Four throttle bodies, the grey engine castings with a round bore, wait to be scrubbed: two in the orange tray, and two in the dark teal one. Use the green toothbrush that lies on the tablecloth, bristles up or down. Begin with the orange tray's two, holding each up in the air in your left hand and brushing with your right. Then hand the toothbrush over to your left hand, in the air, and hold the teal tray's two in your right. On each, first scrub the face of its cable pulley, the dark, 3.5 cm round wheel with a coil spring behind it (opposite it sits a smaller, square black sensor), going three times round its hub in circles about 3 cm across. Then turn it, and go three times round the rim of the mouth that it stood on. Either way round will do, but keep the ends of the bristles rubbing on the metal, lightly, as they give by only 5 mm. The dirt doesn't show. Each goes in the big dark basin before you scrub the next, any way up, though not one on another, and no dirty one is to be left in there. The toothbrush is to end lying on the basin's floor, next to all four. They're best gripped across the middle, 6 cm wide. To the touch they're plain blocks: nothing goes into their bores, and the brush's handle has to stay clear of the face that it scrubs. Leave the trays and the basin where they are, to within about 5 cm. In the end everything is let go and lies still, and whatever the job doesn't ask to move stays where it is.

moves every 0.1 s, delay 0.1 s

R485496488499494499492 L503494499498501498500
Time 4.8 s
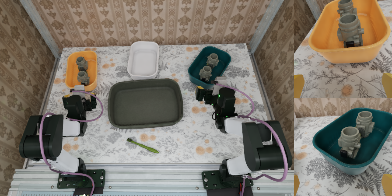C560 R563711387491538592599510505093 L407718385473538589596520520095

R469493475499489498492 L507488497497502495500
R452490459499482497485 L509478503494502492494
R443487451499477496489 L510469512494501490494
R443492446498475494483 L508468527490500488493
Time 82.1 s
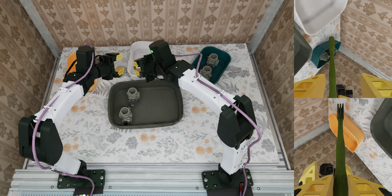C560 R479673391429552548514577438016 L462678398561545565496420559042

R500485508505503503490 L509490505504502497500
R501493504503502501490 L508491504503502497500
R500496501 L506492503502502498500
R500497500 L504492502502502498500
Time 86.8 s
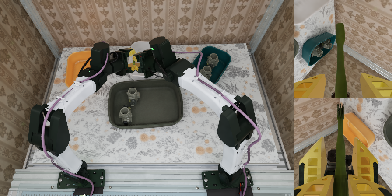C560 R479670393430548553510580441016 L476678404566539564493418557019

L500501499500500500482
L500501499500500500489
L500501499500500500489
L500501499500500500489
R500501499499500500525
R500500500499500500525
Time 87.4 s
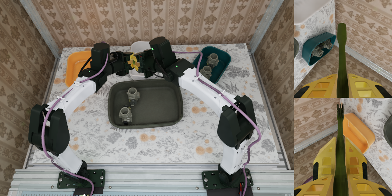C560 R479670393430548553511580441019 L476678404566539564493418557012

R500500500499500500520
L500497501
L500496501
L500496501
R517500493498498498500 L500496501
R533500485497496497500 L500496501
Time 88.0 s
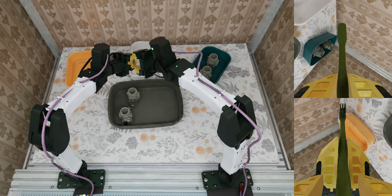C560 R479670393430549552511580441039 L476679404566540564493419558012

R547504492498497492500 L500496501
R556510505500499488500 L500497501
R559526522500501479510 L500496501
R561542528498501472510 L500496501
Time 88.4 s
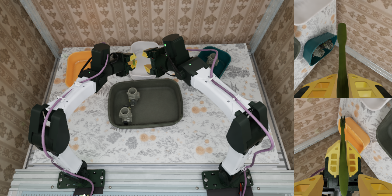C560 R497668394436555553518579441046 L476679404566540564493419558012

R563547530497499467511 L500497501
R564549534497498465507 L500497501
R568556535495497462511 L500496501
R570559533494497461507 L500497501
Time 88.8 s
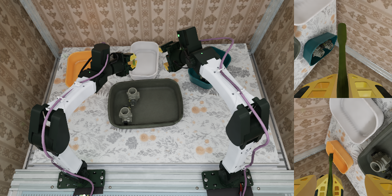C560 R516676404454571554540571442060 L476679404566540564493419558012

R572557531493496460510 L500497501
R574555530493496460507 L500497500
R576552530493496460509 L500498500
R577552530492496459505
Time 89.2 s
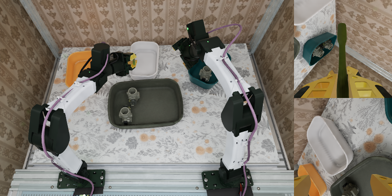C560 R536686415479583552562552442072 L476678404566539564493418557012

R578553530491496460505
R577553530490496460500
R575556529489497462500
R573557529488497464500
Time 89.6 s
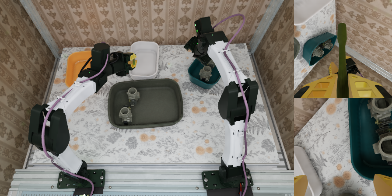C560 R553696424503587550576530442075 L476678404566539564493418557012

R563557524489498470500
R554556519489498476500
R540547513491499483500
R528536513494499488500
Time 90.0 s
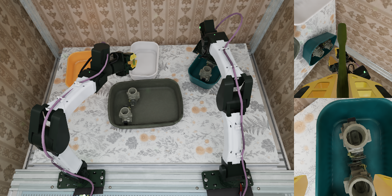C560 R568710431522588543582507443075 L476678404566539564493418557012

R519526509497500492500
R514520507498500494500
R513519505498501495500
R513520503497501495500
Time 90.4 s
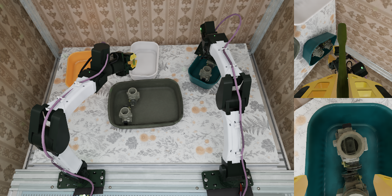C560 R569710433524587544583506444075 L476678404566539564493418557012

R513520502496502495500
R513521502496502496500
R512520501496502497500
R509515501497501498500
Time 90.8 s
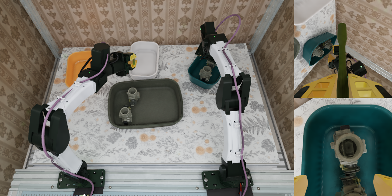C560 R571714433526587542582502443075 L476678404566539564493418557012

R504505501
hold
R498497502
R498498502
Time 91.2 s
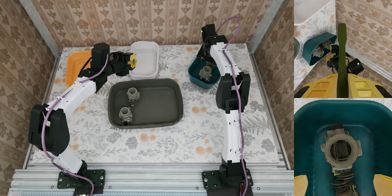C560 R573716433528587540582500443075 L476678404566539564493418557012

R498498501
R498501500
R498501499
R498501499
R504508504498494500500
R509514507496489500500
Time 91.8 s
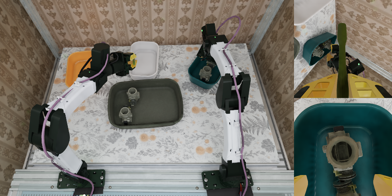C560 R573716434527587541583500445075 L476678404566539564493418557012

R511524512495486501500
R514530515496486502500
R510530515497490502500
R505527514499492503500
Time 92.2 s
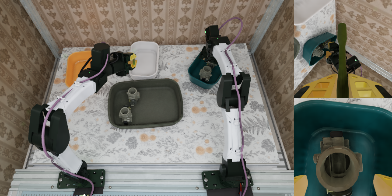C560 R578724437525589539588496452075 L476678404566539564493418557012

R499517513501495503500
R497509509501496503500
R497502507502498503500
R498499505502498503500
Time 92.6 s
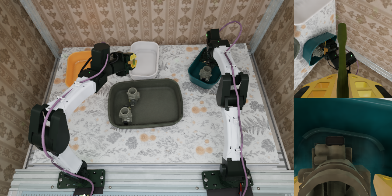C560 R578729439523589539590496456075 L476678404566539564493418557012

R498499503501499503500
R498500502501499503500
R498500502
R498501501
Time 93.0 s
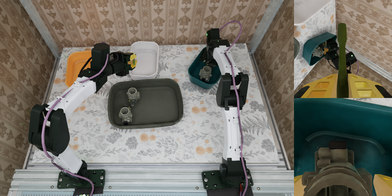C560 R578729440522589540590497456075 L476678404566539564493418557012

hold
hold
hold
hold
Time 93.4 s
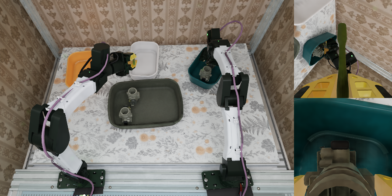C560 R578729440520589541590499456075 L476678404566539564493418557012

hold
hold
R500500499500500500460
R500500499500500500460
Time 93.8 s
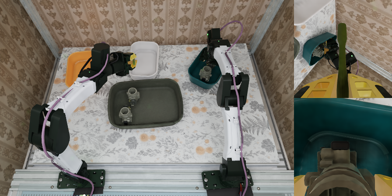C560 R578729440520589541590499456059 L476678404566539564493418557012

R500501499500500500460
R499501499499500500460
R499501499499500500460
R499472500505501499490
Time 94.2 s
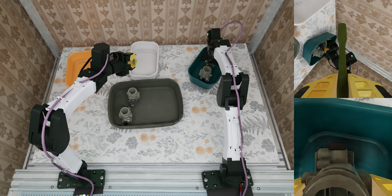C560 R578729440520589541590500456059 L476678404566539564493418557012

R499443502511502498490
R497426498513502499490 L500500500501501501490
R496408496516503500490 L500500499502502502490
R492396494518503502490 L499501498508505506490
R486392491519504503490 L499502496513507509490
